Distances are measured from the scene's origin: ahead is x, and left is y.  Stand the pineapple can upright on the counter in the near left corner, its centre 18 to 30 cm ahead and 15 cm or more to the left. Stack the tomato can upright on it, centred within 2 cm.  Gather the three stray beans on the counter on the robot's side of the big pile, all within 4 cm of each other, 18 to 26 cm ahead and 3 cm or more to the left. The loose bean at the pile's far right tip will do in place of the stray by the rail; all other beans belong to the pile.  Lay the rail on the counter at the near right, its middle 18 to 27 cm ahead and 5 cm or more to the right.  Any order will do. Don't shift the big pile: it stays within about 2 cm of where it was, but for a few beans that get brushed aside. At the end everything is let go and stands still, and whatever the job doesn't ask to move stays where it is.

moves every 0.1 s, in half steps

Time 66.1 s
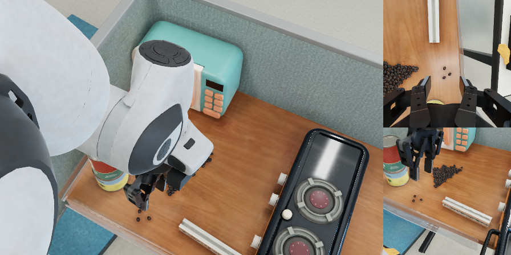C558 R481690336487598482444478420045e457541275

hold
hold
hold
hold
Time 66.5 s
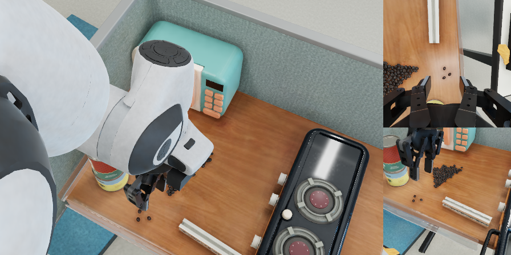C558 R481689336487598482444478420045e457541275

done
